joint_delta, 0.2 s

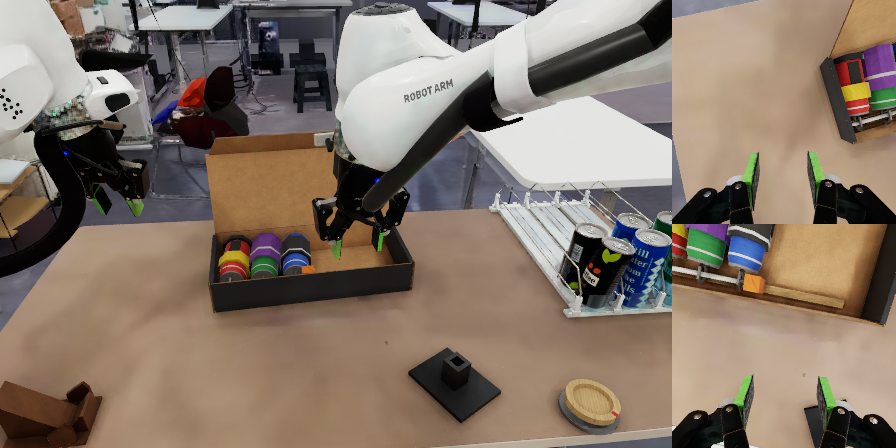R joints 17 2 24 -117 -4 126 29, 453 -28 156, 13 5 -99, 26 -97 -2, 62. L joints -52 -23 42 -136 21 136 -12, 528 336 202, 33 -7 -94, -19 -98 0, 45. Camera -149 53 564, 85 -7 -52, -8 -100 0

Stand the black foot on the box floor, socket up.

R496418497395539560450499 L500500500500500500500499
